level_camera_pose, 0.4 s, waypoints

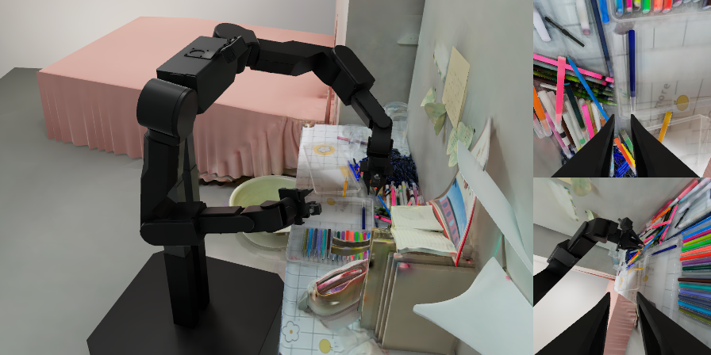R 124 899 1217, 68 14 72, 19 92 -35, 35. L 339 995 1374, -3 100 -7, -97 -1 22, 21. Base. Camera 1067, 0 56 83, 100 0 0
R531725554568514572519592465035 L585749594497600493403499522021 B500500500

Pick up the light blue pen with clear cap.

L600747625500600499403500525022 B500500501
